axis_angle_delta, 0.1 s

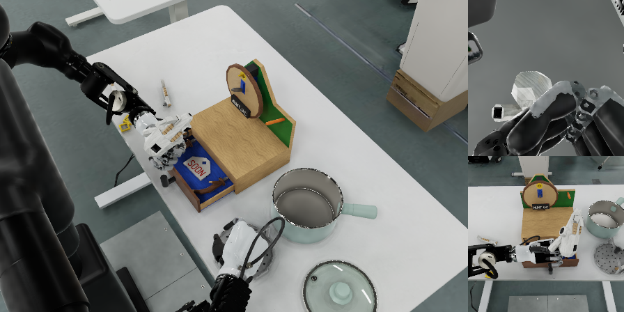R 311 -253 155, -12 93 -34, 98 18 13, 18, tips -66 137 177, -68 171 195, -65 125 143, -84 131 130, -103 137 119. L 300 -38 226, -19 -61 77, 50 -73 -46, 16, tips 38 116 194, 42 167 209, 45 124 154, 66 127 145, 87 134 139. Camera 105 -620 998, 32 50 -81, 84 -55 0

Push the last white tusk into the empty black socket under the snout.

right position: 0.9 -2.9 -4.0; rotation: -0.92 -0.03 0.40 11.4; gripper: 2.4; thumb: 0.0 0.0 0.0; index: 0.0 -0.1 0.0
left position: 0.4 1.5 1.0; rotation: 0.27 -0.96 0.10 15.3; gripper: 0.0; thumb: 0.0 0.0 0.0; index: 0.0 0.0 0.0
